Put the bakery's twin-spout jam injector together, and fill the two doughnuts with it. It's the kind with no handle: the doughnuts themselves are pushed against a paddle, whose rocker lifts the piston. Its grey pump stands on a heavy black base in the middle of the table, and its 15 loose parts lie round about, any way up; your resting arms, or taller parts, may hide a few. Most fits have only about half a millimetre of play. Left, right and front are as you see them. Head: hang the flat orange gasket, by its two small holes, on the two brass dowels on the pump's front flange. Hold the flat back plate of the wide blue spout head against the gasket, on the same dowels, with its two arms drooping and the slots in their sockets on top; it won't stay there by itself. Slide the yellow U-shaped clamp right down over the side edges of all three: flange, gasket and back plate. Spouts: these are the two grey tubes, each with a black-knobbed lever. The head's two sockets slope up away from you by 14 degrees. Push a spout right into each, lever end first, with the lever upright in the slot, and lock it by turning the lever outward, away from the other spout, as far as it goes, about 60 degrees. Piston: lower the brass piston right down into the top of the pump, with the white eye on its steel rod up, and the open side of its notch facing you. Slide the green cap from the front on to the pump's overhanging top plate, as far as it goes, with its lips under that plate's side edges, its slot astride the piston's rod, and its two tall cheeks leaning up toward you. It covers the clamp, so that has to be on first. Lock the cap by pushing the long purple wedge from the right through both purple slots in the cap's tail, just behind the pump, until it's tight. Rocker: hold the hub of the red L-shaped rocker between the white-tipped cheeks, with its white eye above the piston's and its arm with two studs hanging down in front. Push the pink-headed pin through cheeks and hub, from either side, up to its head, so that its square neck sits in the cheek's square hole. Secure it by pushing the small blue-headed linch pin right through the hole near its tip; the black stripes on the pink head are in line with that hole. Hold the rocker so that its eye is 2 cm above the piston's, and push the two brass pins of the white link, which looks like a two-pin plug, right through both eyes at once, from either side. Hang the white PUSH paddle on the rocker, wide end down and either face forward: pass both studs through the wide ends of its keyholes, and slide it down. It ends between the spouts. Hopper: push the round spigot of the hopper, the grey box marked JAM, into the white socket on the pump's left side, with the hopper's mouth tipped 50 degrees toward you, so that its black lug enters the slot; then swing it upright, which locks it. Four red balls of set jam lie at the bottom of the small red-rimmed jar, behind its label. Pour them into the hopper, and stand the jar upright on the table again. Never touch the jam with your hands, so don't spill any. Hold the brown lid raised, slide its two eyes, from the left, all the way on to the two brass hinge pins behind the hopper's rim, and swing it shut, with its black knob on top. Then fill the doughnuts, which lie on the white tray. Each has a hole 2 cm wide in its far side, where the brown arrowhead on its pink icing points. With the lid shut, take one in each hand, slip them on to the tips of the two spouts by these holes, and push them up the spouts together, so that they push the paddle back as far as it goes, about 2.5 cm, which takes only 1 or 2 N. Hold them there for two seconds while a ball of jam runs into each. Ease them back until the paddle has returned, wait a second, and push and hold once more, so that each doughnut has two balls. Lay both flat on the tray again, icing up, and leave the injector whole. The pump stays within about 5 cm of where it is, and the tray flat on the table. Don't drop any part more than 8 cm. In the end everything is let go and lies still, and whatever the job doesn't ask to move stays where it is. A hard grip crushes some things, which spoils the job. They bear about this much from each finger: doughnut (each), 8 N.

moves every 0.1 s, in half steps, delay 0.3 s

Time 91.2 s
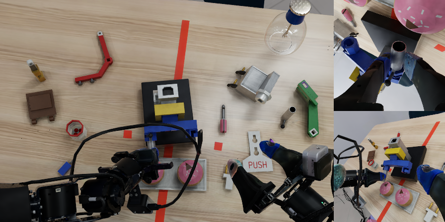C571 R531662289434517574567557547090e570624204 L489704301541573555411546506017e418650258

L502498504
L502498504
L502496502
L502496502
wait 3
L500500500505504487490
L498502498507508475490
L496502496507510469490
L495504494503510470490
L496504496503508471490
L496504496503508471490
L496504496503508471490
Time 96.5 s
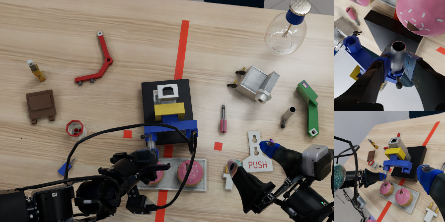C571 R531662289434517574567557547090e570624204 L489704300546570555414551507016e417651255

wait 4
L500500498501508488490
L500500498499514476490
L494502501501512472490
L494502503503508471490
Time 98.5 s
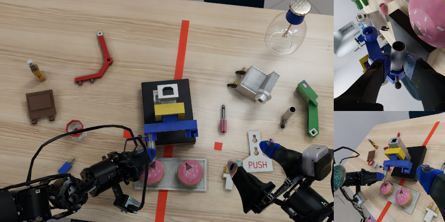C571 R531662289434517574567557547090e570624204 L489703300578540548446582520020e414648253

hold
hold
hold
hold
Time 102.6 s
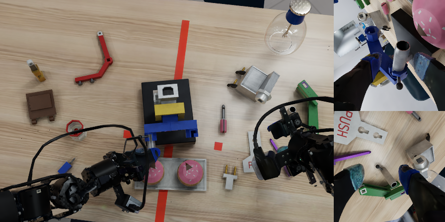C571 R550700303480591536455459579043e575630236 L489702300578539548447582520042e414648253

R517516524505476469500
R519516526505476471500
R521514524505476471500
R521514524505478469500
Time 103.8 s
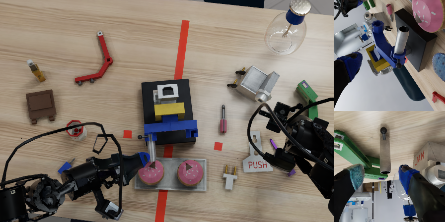C571 R564710315519587546409499541043e570635248 L480697297582539543451586517091e406640252

R505514507 L444462500487512491500
R504506504 L443456498487514489500
R500504504 L442456505491510491500
R496504504e499494510 L459472507496506496500
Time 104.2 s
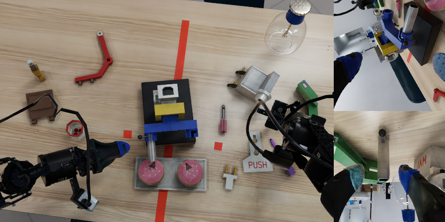C571 R564713318520587546408500540043e567637251 L472688298589534532461591512091e402634251

R498502504e501494508 L468476502496506496500
R500500504 L471474497495506494500
R498500504 L470476499498504496500
R498500504 L474480499498504496500e496494486
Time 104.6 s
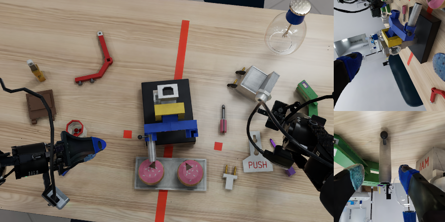C571 R564714318521587546408500540043e567636252 L464682297593530523467594507091e399627251

R496500504 L480484500498504496500e496500486
L483492496
L487496489496504498500
L487492495
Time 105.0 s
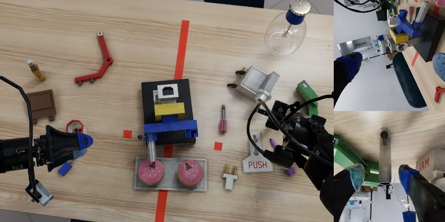C571 R564714318521587546408501540043e567636252 L459676298595526519472596508091e398625250

L488490497498502498500
L488488497498502496500
L490494499
L494498503
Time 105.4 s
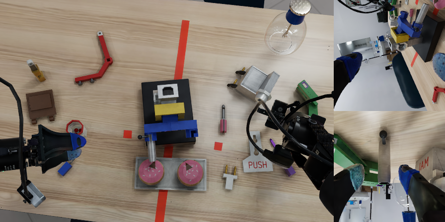C571 R564714318520587546408500540043e567636253 L457675296595526517473596505091e397624249

hold
hold
hold
hold
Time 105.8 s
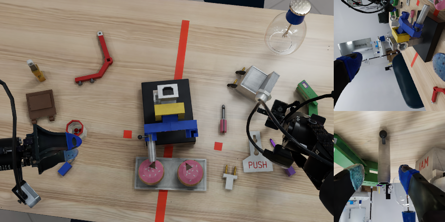C571 R564714318520587546408500540043e567636253 L456675296596525516474597504091e397623249

R501506506502498500500
R499510512504496498500
R499510510
R500508504
R502504502
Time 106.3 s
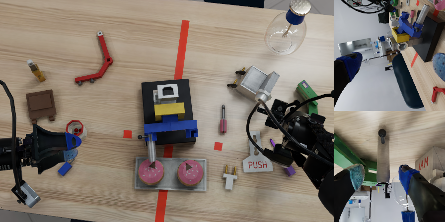C571 R564715320520586547408500539043e566637253 L456675296596525516474597504091e397623249

R502502500
R498504498500498500463
R498504498500498500463
R500502498500498500477
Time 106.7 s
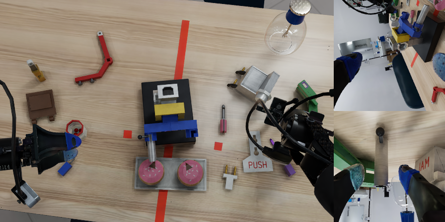C571 R565716321521585548408501539043e565638254 L456675296596525516474597504091e397623249

R500502498500500500490
R500502498500500500490
R500500498500500500490
R502482498
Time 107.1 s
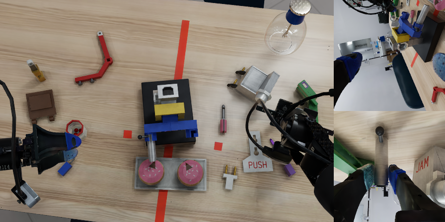C571 R564716321520585549407501538016e565637254 L456675296596525516475597504091e397623249

R502466498
R502454500
R502450504
R498468504
R496486504
R498496500
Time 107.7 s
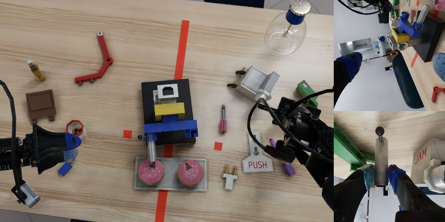C571 R564710321520585548407501538016e568635253 L456675296596525516475597504091e397623249

hold
hold
hold
hold
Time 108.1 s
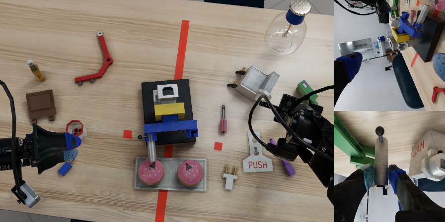C571 R564708321520585549407500537016e569633252 L456675296596525516475597504091e397623249

hold
hold
R489502493502510514490
R478506486503518528490
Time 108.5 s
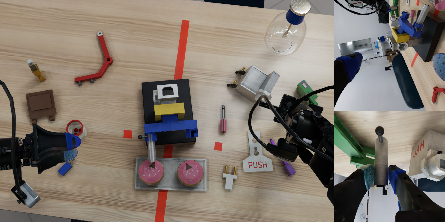C571 R564707321520585549407500537016e569633252 L456675296596525516475597504091e397623249

R472510483504522534490
R474510481504520534490
R472506485504520534490
R474506483504520534490
R470506483506520536490
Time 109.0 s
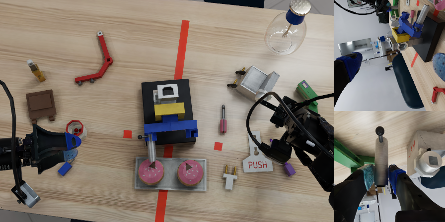C571 R560708319510587548414483549016e570634249 L456675296596525516475597504091e397623249

R472506481504520534490 Le501510488
R472506483504522534490 Le500512486
R472504485504522534490 L501506494
R472504483504522534490 L501508490
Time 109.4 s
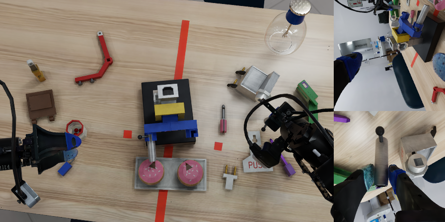C571 R554708316495587550429462560016e570636245 L455674297596524516475597505091e397623248

R474504483504522532490
R472504483504522532490
R472504483504522534490
R472504483504522534490
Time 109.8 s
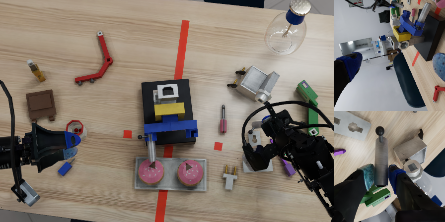C571 R548708313482583553451446568016e570637240 L455674296596524516475597505091e397624247

R474504483504522532490e490518469 Le503512488
R472504483504524532490e488520469 Le502514486
R468504482504524536490
R463502480502522536490 L502504496
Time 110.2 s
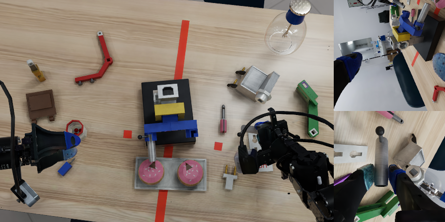C571 R543708310473577558476436573016e570639236 L455674296596525516474596505091e397625247

R469502479502524534490
R468500482504524534490
R467500480502524534490
R467498480502524532490 Le504514485
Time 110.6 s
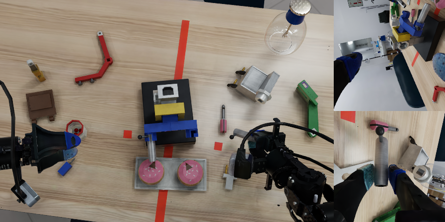C571 R539708307466568565504432573016e568642230 L455674296596524516475597505091e398626246

R467496480502524532490 Le504516485
R467498478502524534490
R469498477502524534490 L500502496
R469496475502524534490
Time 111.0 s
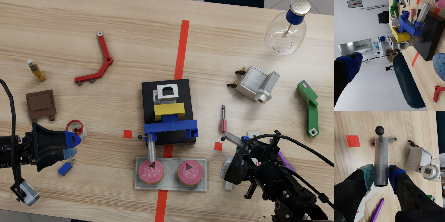C571 R534707303463559572531435569016e566644225 L455674297596525516474596506091e398627245

R469494477502526534490
R469494477502526534490 Le505514487
R469494477502526534490 Le506516485
R471494477502526532490
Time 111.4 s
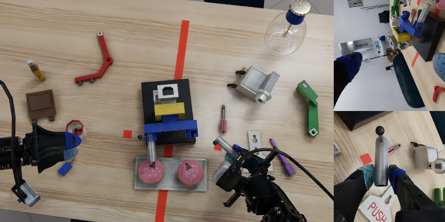C571 R529706299463549579556444561016e562647220 L455674296596524516475597505091e398628244

R473494479502526532490
R474494481500526532490e458514465
R474494483500526532490e454514465
R472498485500528532490 Le507516487
